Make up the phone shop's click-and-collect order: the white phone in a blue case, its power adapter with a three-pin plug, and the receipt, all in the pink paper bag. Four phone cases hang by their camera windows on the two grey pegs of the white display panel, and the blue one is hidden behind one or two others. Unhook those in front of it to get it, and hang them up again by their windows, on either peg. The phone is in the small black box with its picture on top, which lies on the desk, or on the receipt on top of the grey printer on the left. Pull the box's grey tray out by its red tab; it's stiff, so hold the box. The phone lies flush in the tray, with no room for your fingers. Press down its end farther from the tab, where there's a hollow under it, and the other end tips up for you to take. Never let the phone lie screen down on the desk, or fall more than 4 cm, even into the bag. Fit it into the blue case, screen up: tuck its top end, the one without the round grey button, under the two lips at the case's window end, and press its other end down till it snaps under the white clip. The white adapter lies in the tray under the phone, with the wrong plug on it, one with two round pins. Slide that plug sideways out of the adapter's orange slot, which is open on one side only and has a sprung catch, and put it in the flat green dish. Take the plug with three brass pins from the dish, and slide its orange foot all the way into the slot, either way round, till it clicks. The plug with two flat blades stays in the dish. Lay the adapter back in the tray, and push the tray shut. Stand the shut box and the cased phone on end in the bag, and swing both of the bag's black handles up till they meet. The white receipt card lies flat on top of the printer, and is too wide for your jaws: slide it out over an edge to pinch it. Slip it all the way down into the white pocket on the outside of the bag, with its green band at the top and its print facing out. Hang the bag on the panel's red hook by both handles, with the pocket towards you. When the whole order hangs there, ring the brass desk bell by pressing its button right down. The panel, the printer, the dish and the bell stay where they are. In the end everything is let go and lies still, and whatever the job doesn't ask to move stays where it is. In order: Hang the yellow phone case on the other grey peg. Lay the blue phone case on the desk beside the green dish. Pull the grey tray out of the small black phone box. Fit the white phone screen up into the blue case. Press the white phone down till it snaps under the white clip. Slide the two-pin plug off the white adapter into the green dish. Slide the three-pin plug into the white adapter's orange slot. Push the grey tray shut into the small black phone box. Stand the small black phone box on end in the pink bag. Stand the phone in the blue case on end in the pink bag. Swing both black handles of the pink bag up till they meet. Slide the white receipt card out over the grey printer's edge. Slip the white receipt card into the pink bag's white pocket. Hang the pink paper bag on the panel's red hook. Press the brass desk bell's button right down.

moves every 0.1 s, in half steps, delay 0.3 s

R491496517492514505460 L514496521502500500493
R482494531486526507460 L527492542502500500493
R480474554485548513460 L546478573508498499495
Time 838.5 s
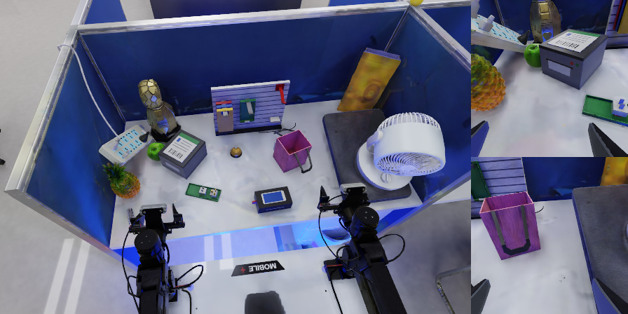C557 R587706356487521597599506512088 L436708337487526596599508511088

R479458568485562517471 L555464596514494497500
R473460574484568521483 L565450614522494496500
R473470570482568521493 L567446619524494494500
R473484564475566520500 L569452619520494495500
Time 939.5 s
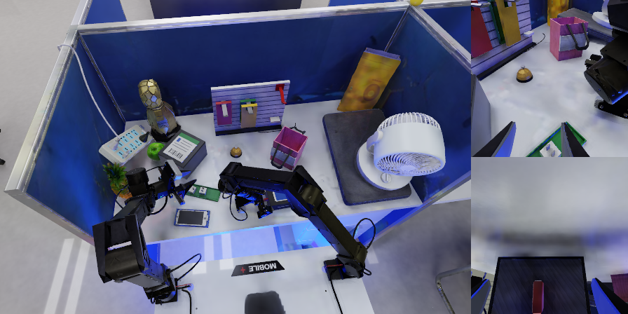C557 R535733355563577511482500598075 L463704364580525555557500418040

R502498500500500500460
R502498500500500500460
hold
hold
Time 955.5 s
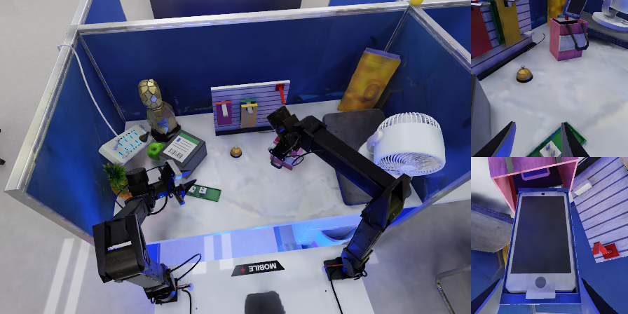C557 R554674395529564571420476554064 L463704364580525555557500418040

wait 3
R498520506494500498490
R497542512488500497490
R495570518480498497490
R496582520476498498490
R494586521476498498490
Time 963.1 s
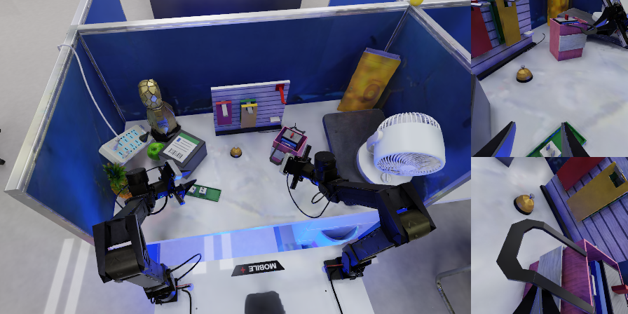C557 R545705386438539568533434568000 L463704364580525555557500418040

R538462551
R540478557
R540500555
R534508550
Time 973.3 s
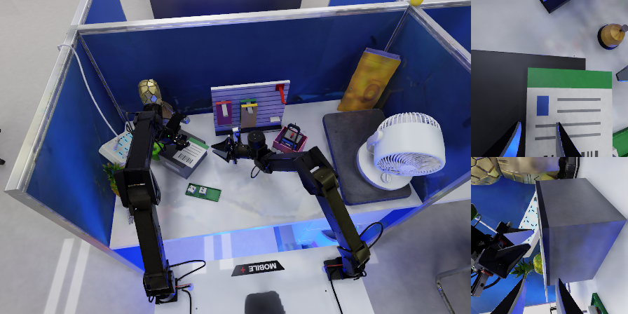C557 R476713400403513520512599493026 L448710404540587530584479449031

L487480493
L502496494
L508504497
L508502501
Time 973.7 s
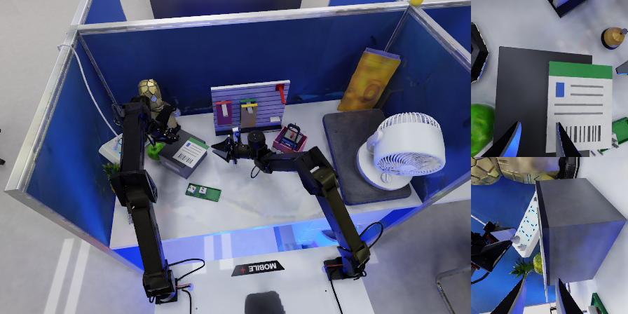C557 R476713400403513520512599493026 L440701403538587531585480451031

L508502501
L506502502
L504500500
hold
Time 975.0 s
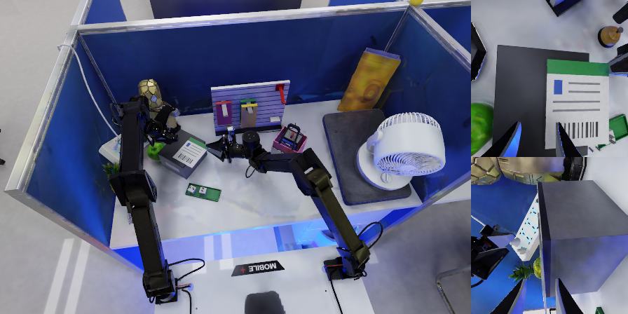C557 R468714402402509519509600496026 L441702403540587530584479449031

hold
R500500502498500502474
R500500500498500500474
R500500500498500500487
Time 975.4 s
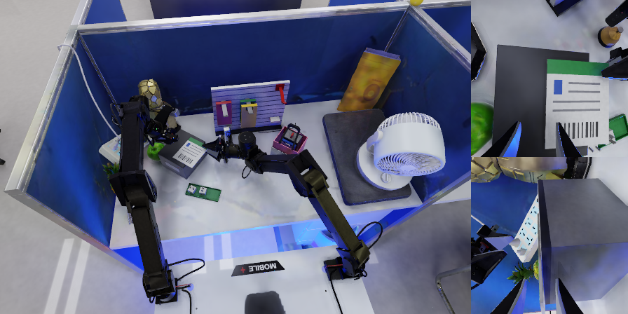C557 R467714402402509519508600496026 L441702403540587530584478449031

R500506500
R500508498
R500508498
R500508498
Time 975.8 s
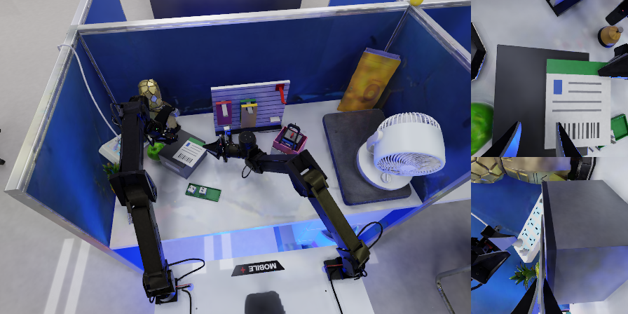C557 R467713403402507520506600497003 L441702403540587530584478449031

R500508498
R507490489
R514470479
R532456476508500495499
R546444476521500492499
R577434482545500485499
R604426490563500479499
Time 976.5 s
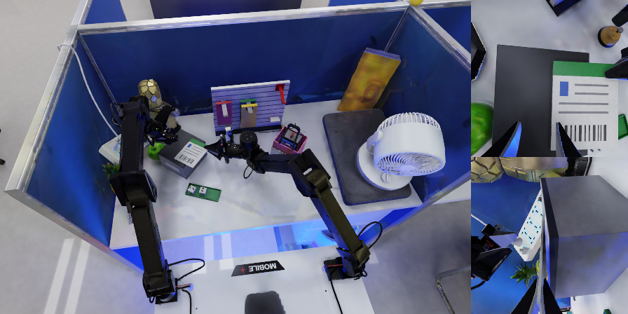C557 R470712399403512520511599493002 L441702403540587530584478449031

R618426493572500475499
R618430491574500470499
R615434487574498468499
R613436488574496468499
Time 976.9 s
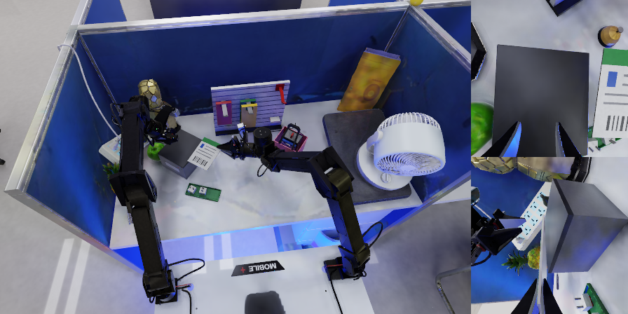C557 R485704396405519524523596514002 L441702403540587530584478449031

R616438489574498468499
R616438489574498468499
R616440489574496466499
R618446489574494464499
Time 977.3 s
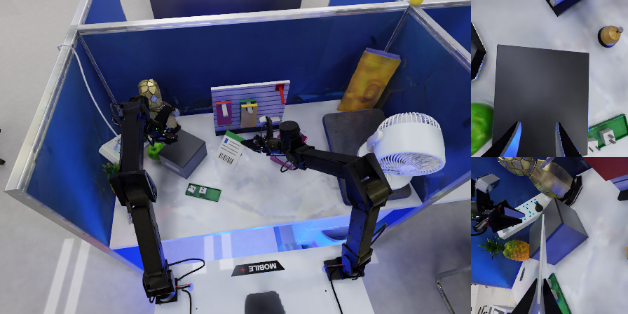C557 R512693394411529535544573552002 L441702403540587530584478449031

R617462485569492461499
R619474485567490459499
R600484491555488462499
R580490494548488468499
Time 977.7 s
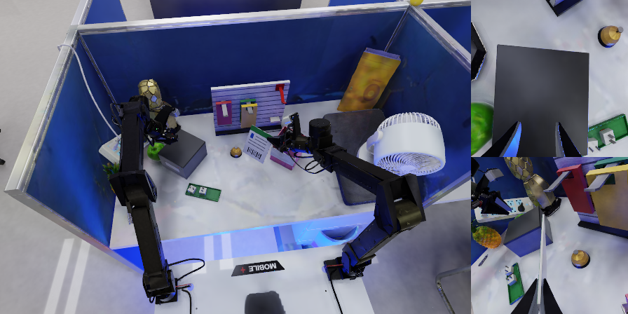C557 R535685392418532547557536574002 L441702403540587530584478449031

R548502504535490479499
R529508514525492488499
R509500513516492497499
R501490508512494501499
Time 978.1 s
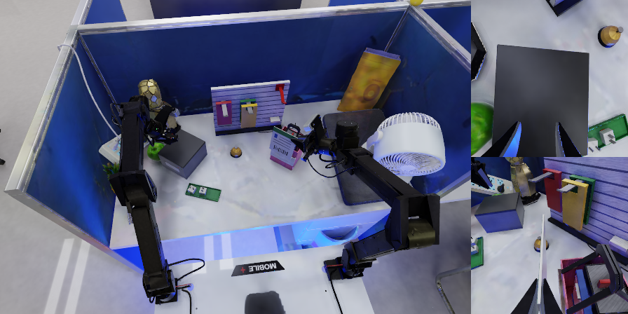C557 R553686391424537553559505581002 L441702403540587530584478449031

R496482506512496501499
R494482506512496501499
R496484506510496501499
R496484506510496501499
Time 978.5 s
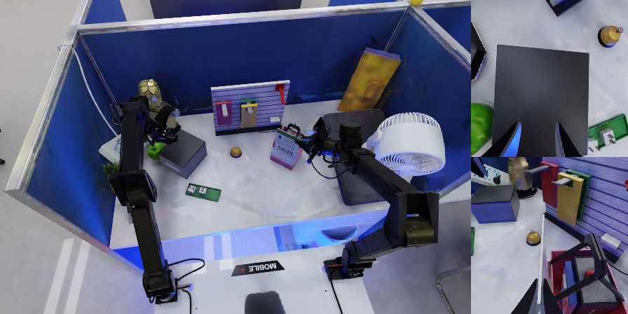C557 R555688392423537553557502582002 L441702403540587530584478449031

R496488504508496501499
R498490504
R498494502
hold
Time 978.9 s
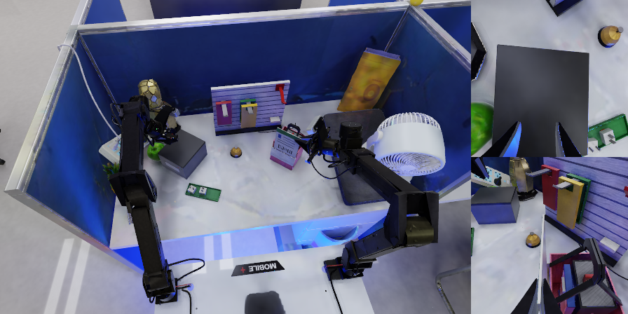C557 R554687392423535553556499583002 L441702403540587530584478449031

hold
hold
hold
R502506502504500500499
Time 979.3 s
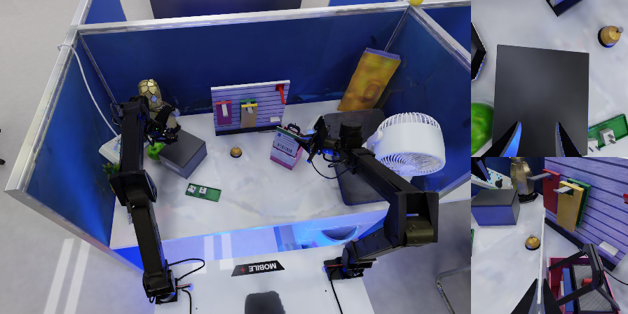C557 R554686393422534553556498583002 L441702403540587530584478449031

R504514502508498497499
R504524500506498498499
R502528500
R502532502
R502534502500502500499
R504540502498502502499
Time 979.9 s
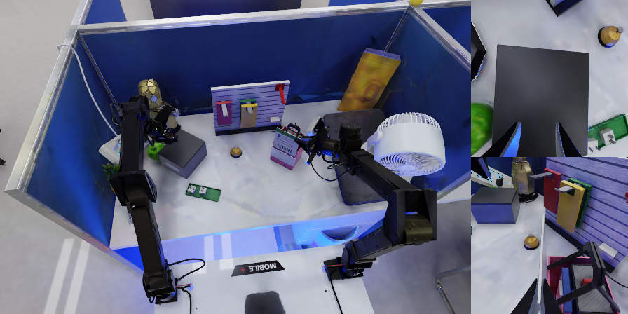C557 R554689393422533553554495584002 L441702403540587530584478449031

R504544504
R504546504496502502499
R502546502
R502530502
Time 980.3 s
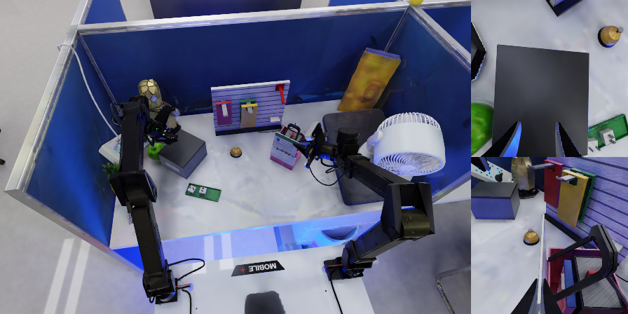C557 R554696393421532552554496584002 L441702403540587530584478449031

R502512500
hold
hold
R502502500498502500514
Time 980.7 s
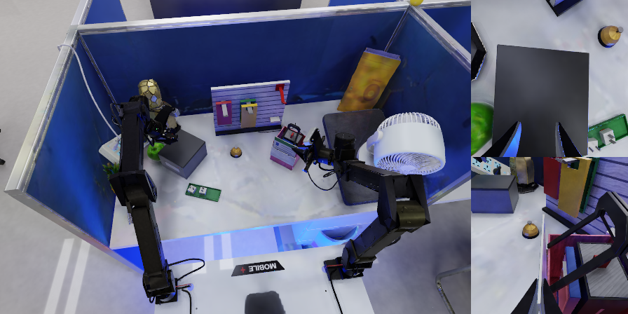C557 R554701393421532552554497584002 L441702403540587530584478449031

R502502500498502500511
R502502500498502500507
hold
hold
hold
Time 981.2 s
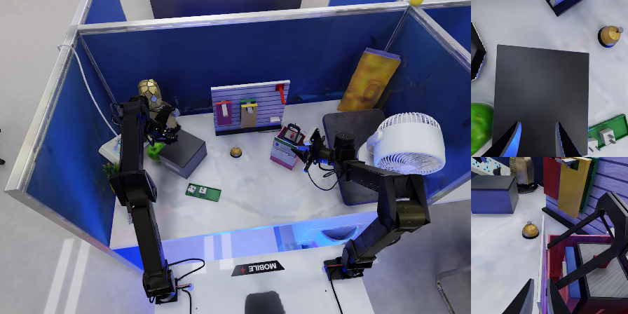C557 R554701393421532552554497584012 L441702403540587530584478449031

R517494489
R534488477
R538480473498510500500
R532480472498518500500
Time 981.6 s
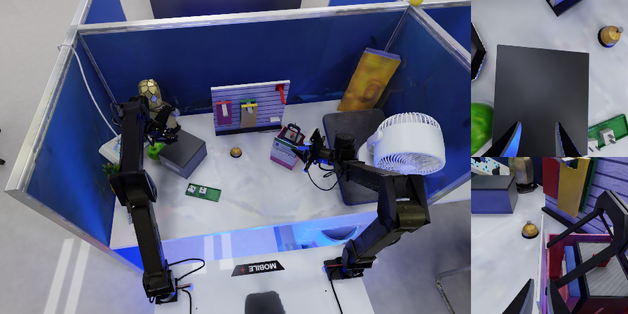C557 R556701393422533553556498583012 L441702403540587530584478449031

R512480493498540502500
R495484512498558504500
R484480525500568504500
R490474531500572504500
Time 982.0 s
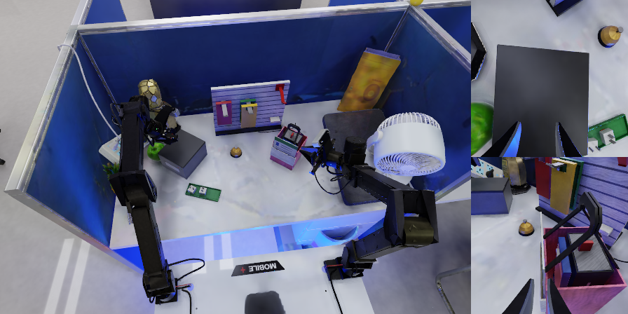C557 R562697389429533563566497575012 L441702403540587530584478449031

R494476531500574504540
R496478526500574506540
R494476527502574506540
R496482524500576504524
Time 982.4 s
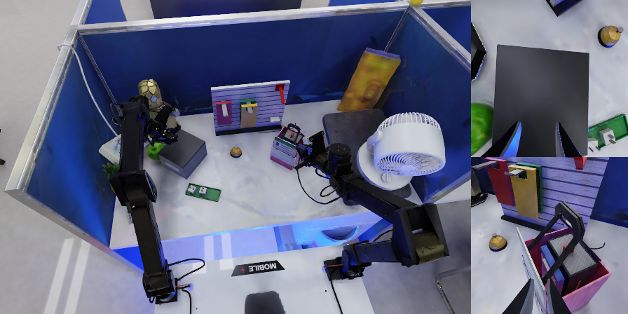C557 R557694392460533586590497543025 L441702403540587530584478449031

R498484522498576502512
R499484518498576502500
R497486514500574502500
R497486510500574502500
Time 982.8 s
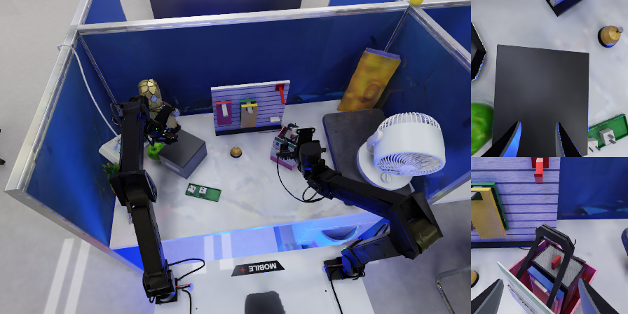C557 R554689397500531595600499500067 L441702403540587530584478449031

R501490508500566500500
R504490504498558498500
R508498497498536496500
R511502491500516496500
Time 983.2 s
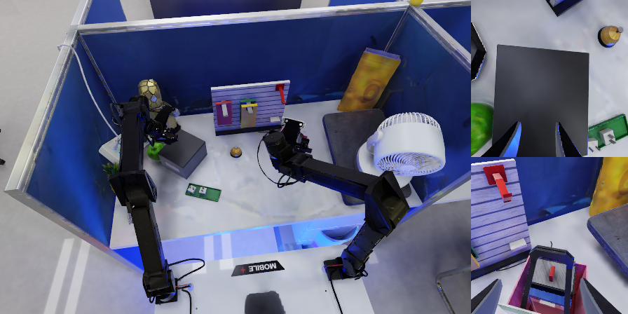C557 R551686401539532586591502458068 L441702403540587530584478449031

R510500493502506496500
R506496498
R506496498
R504496498
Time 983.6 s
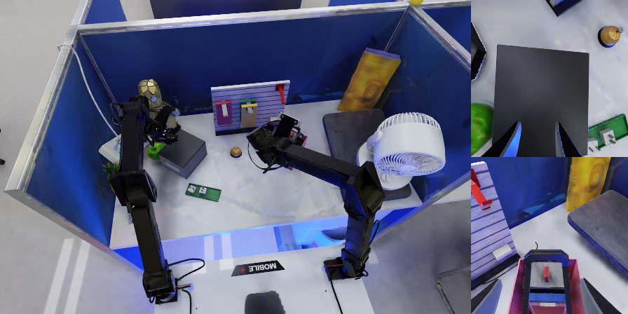C557 R551686401551533579584501446068 L441702403540587530584478449031

R504498498
hold
hold
hold
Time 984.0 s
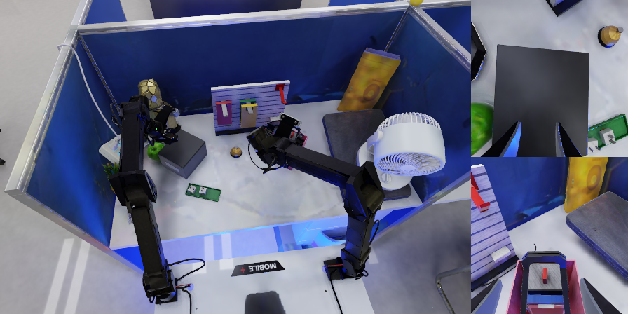C557 R552685401552532579583500445068 L441702403540587530584478449031

hold
R507508512
R514516523
R521524535
R521526539
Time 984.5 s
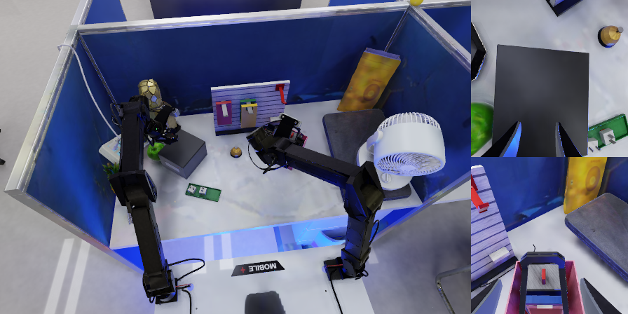C557 R552685401553531579583500445068 L441702403540587530584478449031

R517526537
R515524535
R508514521
R499506510
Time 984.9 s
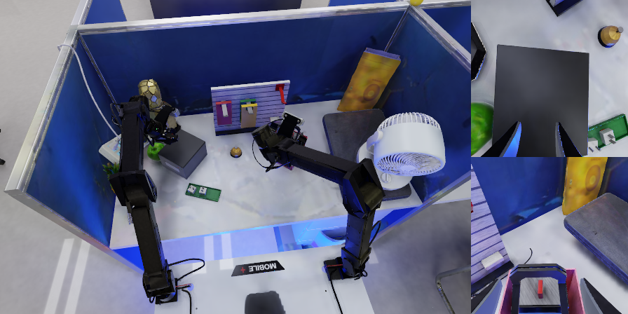C557 R557690407554530578582500443068 L441702403540587530584478449031

R494502504
R494502504
R496502504500496502460
R496502502500496502460
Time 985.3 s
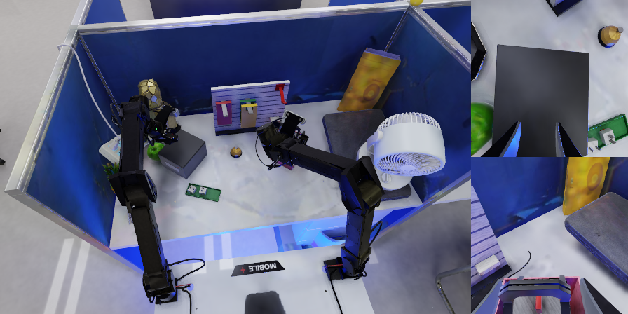C557 R558691409554531578582500443068 L441702403540587530584478449031

R498502502500498502460
R500500500498500502460
R500502500498500502460
R500502500500498502460
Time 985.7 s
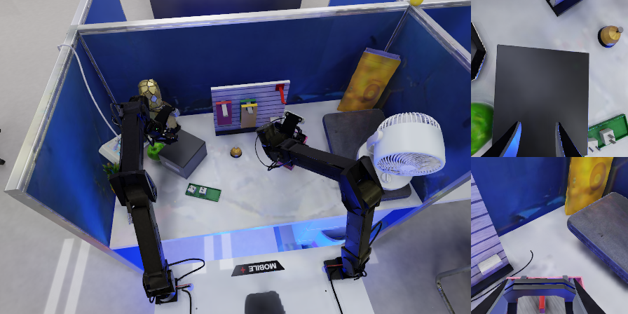C557 R558692410553530579583500445050 L441702403540587530584478449031

hold
hold
R498480500
R498460500
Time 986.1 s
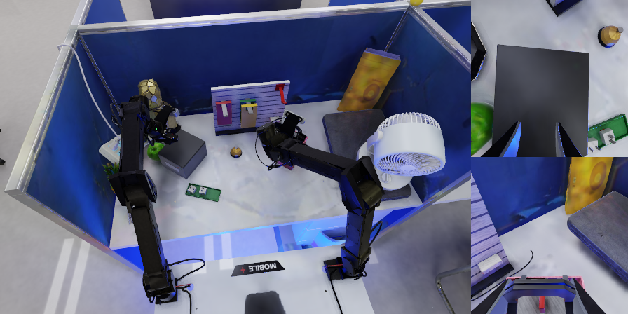C557 R558692410553531579583500445050 L441702403540587530584478449031

R497442508500490500490
R493422519506482500490
R490420533512470499490
R489426543516462501490
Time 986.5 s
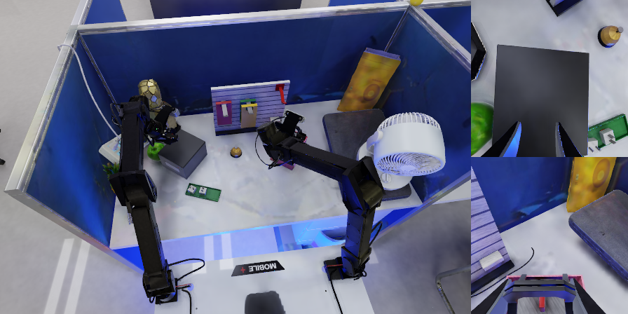C557 R557691410549536580586497449050 L441702403540587530584478449031

R487438547516456501490
R481444546514454499490
R479438546516454501490
R477434548518452503490
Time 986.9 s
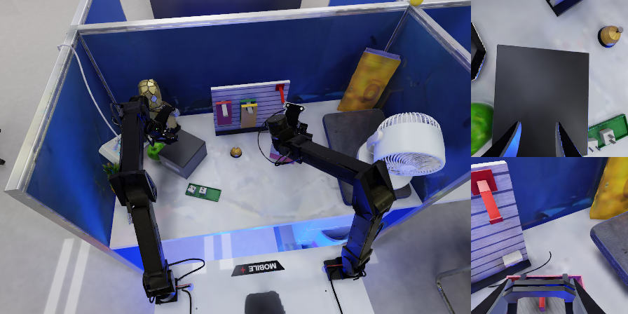C557 R554686416527538589596498472050 L441702403540587530584478449031

R477432546518454505490
R477430544518456505490
R484432531520474504490
R490438521520488504490
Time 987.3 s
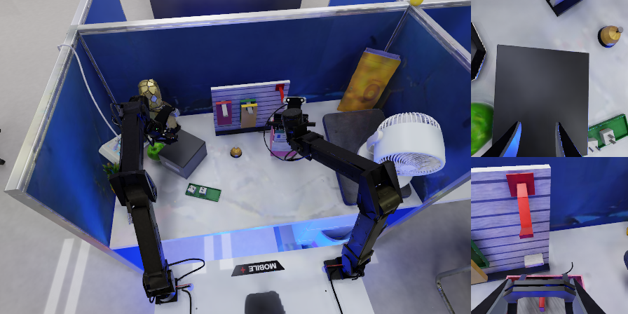C557 R550685423498540592600498503050 L441702403540587530584478449031

R493448513518498505490
R495448512518500505490
R497446512518502505490
R499446512518502505490
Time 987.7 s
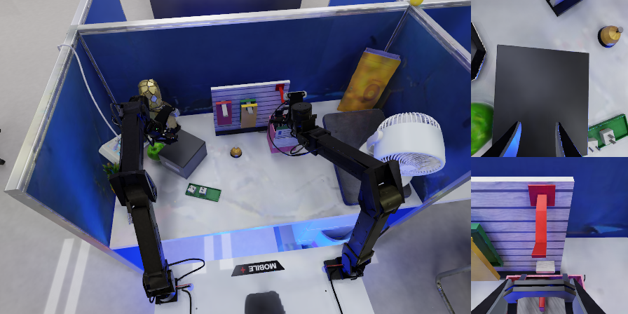C557 R549683425487539591599499514050 L441702403540587530584478449031

R499452512518502505490
R499464508512502503490
R500478502508502501490
R500488500
